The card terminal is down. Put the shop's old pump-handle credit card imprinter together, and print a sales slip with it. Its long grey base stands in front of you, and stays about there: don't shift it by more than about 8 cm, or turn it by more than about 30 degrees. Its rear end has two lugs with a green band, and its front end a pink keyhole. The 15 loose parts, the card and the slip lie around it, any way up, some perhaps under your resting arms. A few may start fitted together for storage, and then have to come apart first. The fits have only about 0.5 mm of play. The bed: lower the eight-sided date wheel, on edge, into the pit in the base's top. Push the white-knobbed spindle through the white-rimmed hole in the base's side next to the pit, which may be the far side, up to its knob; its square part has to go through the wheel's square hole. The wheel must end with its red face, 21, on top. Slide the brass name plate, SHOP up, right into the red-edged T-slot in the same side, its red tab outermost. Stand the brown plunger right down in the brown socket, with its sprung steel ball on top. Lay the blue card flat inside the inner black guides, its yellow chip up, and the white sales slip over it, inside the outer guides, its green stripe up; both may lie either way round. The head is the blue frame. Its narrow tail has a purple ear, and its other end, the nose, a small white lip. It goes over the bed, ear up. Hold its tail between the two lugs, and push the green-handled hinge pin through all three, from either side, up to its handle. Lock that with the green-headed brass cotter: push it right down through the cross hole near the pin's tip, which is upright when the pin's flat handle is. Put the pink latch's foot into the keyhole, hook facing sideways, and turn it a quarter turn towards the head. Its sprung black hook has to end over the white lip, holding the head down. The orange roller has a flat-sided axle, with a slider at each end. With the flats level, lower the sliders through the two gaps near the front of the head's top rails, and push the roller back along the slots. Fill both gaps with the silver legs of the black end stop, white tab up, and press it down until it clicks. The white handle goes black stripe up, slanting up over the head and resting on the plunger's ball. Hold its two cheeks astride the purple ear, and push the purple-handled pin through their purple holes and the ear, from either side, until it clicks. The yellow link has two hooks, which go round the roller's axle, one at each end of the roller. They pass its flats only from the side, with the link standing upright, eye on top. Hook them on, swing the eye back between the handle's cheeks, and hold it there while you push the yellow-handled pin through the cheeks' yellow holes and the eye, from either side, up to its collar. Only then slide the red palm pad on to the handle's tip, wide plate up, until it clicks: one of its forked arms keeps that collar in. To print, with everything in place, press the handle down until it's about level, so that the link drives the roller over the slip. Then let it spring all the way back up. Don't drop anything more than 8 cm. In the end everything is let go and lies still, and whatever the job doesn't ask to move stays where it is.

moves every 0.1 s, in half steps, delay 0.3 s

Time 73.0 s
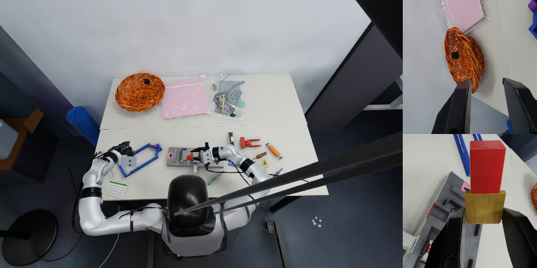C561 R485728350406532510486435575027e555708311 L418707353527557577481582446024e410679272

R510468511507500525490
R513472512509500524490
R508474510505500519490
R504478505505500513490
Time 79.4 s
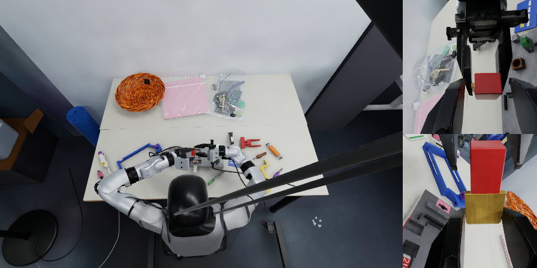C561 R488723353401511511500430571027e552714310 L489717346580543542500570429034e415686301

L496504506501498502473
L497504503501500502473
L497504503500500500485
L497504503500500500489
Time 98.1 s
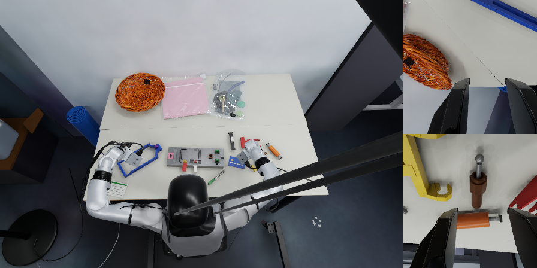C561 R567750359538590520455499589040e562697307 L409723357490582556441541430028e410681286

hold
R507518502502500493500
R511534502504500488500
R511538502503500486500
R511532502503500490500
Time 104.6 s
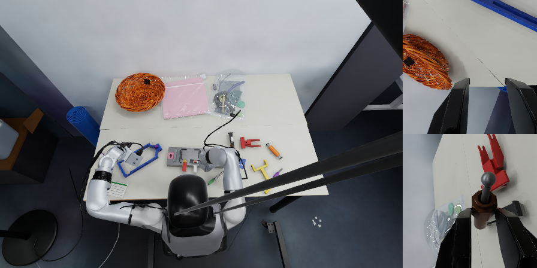C561 R533734358571540558493586449018e517678324 L409723357490582556441541430028e410681286

R478488504481470471490
R476488505481468471490
R476488505483468470490
R476488505483468470490
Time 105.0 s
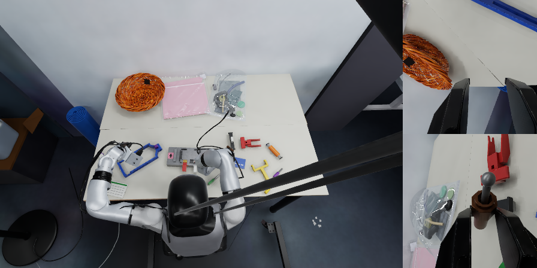C561 R529734358566538565517577439018e513678324 L409723357490582556441541430028e410681286

R476492505481468471490
R476492505480468469490
R476492505480468469490e480500492
R475496503480468469490e480502492
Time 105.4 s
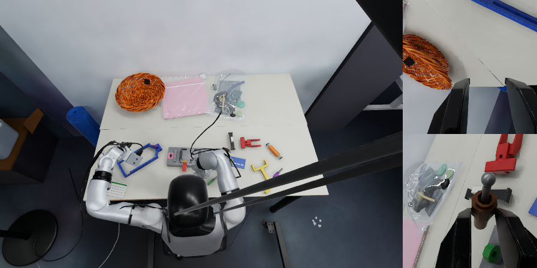C561 R523733357557537574543563435018e509679323 L409723357490582556441541430028e410681286

R476494505481468471490
R476494505483468470490
R474496503481468471490
R474496505483468470490
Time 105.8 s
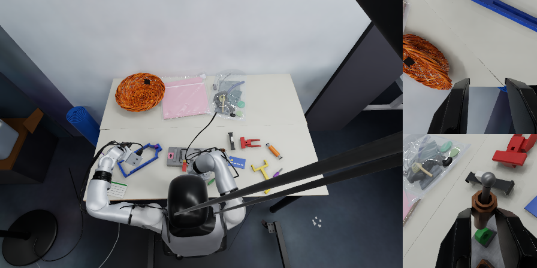C561 R519734357549539578562547437018e507680322 L409723357490582556441541430028e410681286

R470496507483466470490
R470498507483466470490
R470500507483466472490
R476506505481468471490
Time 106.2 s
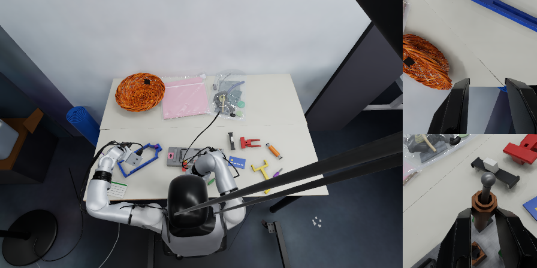C561 R514735357541544580579528445018e505680321 L409723357490582556441541430028e410681286

R484512504481472473490e450474457
R491512503483478477490e455482459
R503510503490490485490
R513510506495498491490
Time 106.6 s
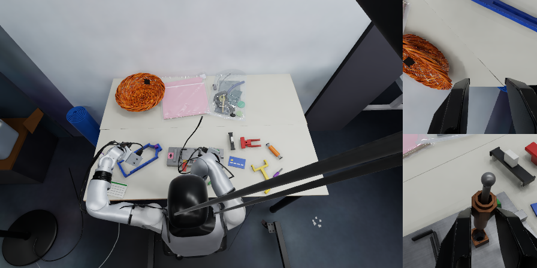C561 R507735357529548583592509462018e499676316 L409723357490582556441541430028e410681286

R512508508500500494490
R510508509502500493490e480512486
R508508510502498493490e476514481
R512502510
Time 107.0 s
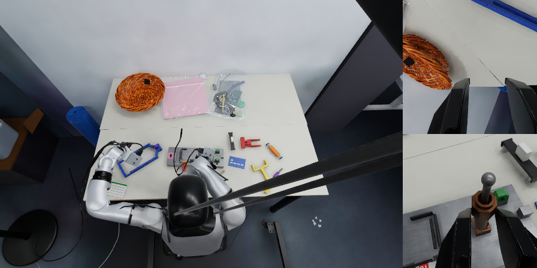C561 R506738356527552581595502468018e494675312 L409723357490582556441541430028e410681286

R519494512506506498490
R515488512508504497490
R514488510507504495490
R515488512507504495490
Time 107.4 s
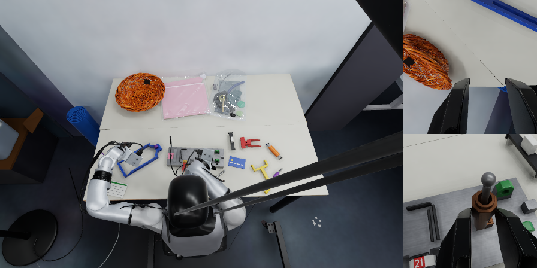C561 R505741356525553581595500470018e491677311 L409723357490582556441541430028e410681286

R515488512507504495490
R512490508506504498490
R508494504
R503498503
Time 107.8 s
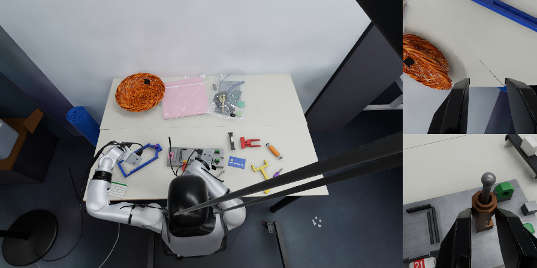C561 R506740357526551582595500470018e491677310 L409723357490582556441541430028e410681286

hold
hold
hold
hold
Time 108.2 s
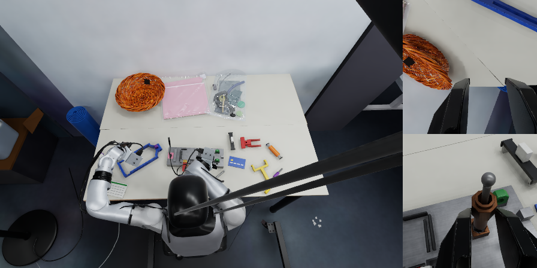C561 R507740357528550582595500468018e491677311 L409723357490582556441541430028e410681286

R499506498496498501490
R499510496
R499510496
R499504498
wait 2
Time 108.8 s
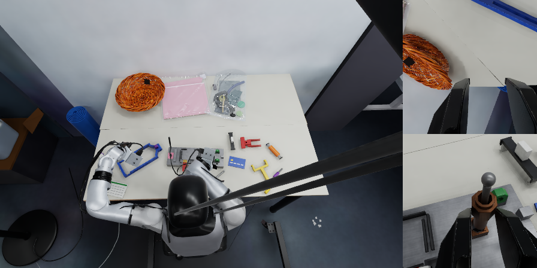C561 R507741357528551581595499468018e492677311 L409723357490582556441541430028e410681286

R500504500
R500506500
R500508500
R498506501
R497508499498500501490
R499508498
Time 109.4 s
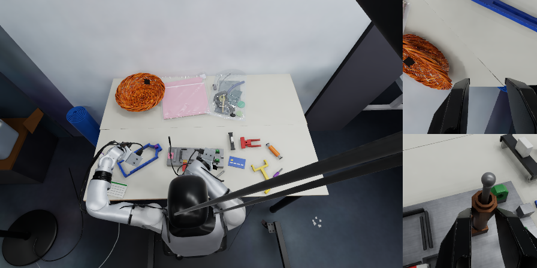C561 R507742357527551581595499468018e492678311 L409723357490582556441541430028e410681286

R499514498
R499518498e492512495
R499520496e492514495
R500520496
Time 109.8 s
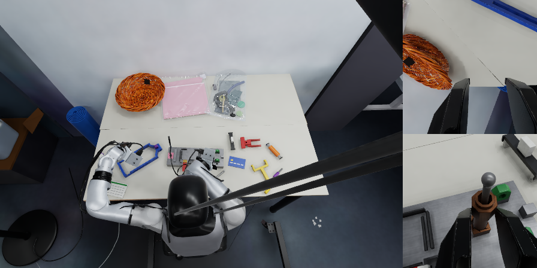C561 R507742357527551582595500469018e491679311 L409723357490582556441541430028e410681286

R500520496
R500520496
R500520496
R500520496
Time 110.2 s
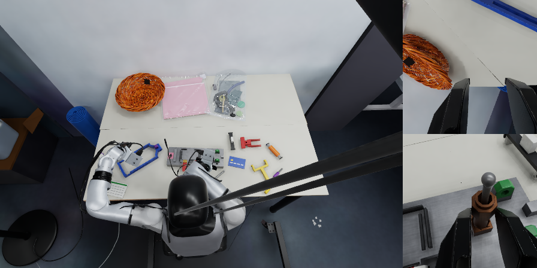C561 R506745357527551582595500469018e491682311 L409723357490582556441541430028e410681286

R499520496
R500520496
R500520496
R500520494494500502490
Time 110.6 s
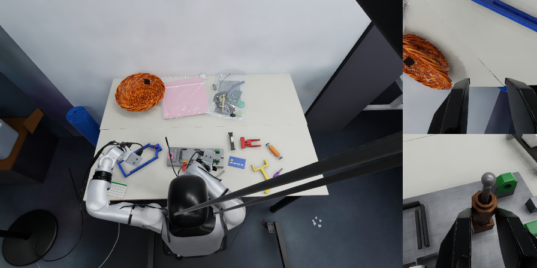C561 R506748357527551582595500469018e491684312 L409723357490582556441541430028e410681286

R499518492492500503490
R500520489492500501490
R500518489492500501490
R500514489494500500490
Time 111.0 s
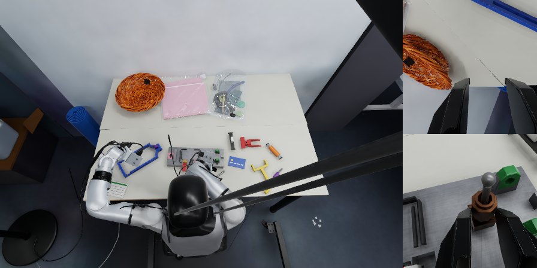C561 R506750357527551582595500469018e492686313 L409723357490582556441541430028e410681286

R500512489494502500490
R499512492494502502490
R500512489494502500490
R500512489494500500490
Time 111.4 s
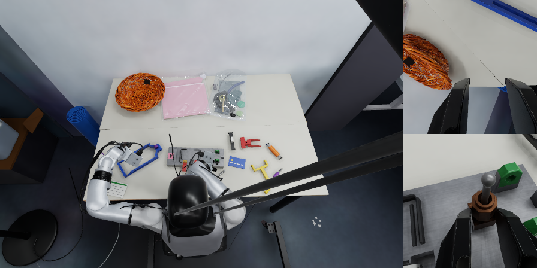C561 R507750357526552582595500469018e492687314 L409723357490582556441541430028e410681286

R501510491
R499510492
R499510492
R500508494
R500506494
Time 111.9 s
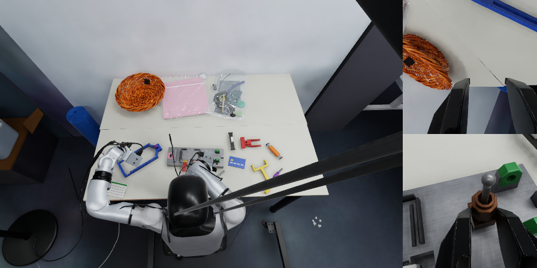C561 R506750357527552581595500469018e492687314 L409723357490582556441541430028e410681286

R500504496
R499502498
R499502498498500501514
R499502498500500500509
R499500498500498500505
R494500502
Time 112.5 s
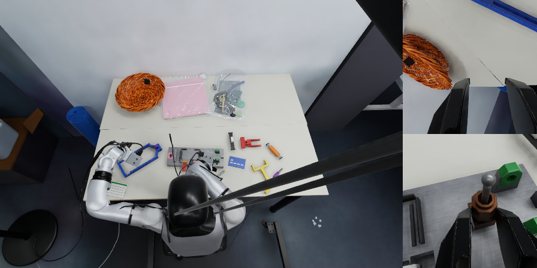C561 R507751357528552581595499468024e492687314 L409723357490582556441541430028e410681286

R494502500
R498486511508498499500
R499486513508498499500
R499490509
